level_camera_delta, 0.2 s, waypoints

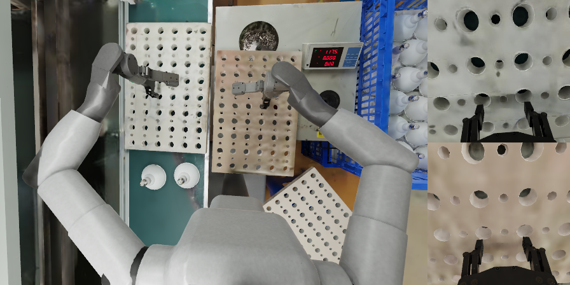R 137 807 147, 0 100 0, 4 0 100, 59. L -315 748 192, 0 100 0, -7 0 -100, 60. Camera 818, -10 99 -6, 100 10 0

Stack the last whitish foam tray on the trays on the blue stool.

R499518505501501502501 L499517500499497501501
